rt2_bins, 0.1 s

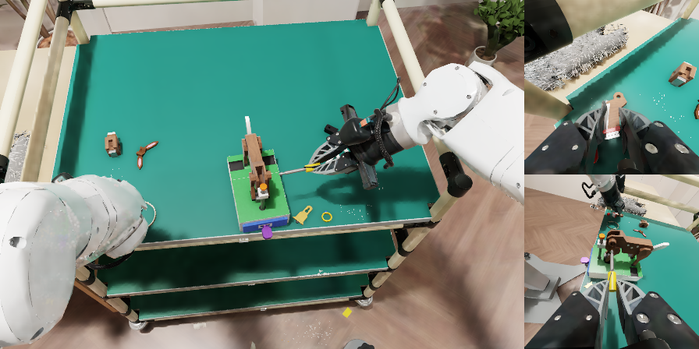R 554 -120 124, 4 72 -70, 97 12 19, 12. L 553 314 22, 46 45 -76, 72 -70 2, 21. Camera 179 6 746, 51 -5 -86, -9 -100 1

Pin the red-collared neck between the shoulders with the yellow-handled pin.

0 128 128 128 128 128 128 255 128 127 135 123 129 129 255
